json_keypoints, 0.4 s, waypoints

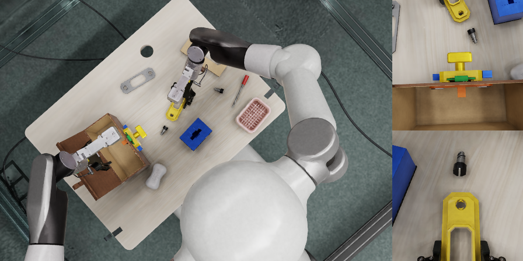R 369 -108 17, -22 60 -77, 94 34 0, 46. L 389 206 184, -3 -26 -97, -99 12 0, 69. Camera 182 -22 1421, 5 -4 -100, -67 -74 0
{"right": {"points": [395.4, -180.4, 108.5, 338.2, -118.9, 16.7, 400.1, -96.7, 16.5]}, "left": {"points": [392.9, 237.2, 300.2, 345.0, 211.4, 184.4, 433.2, 201.2, 184.3]}}

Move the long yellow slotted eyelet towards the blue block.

{"right": {"points": [396.2, -180.3, 108.6, 332.6, -120.7, 16.8, 409.0, -94.1, 16.8]}, "left": {"points": [393.1, 237.8, 300.1, 345.2, 211.9, 184.2, 433.8, 201.7, 184.1]}}
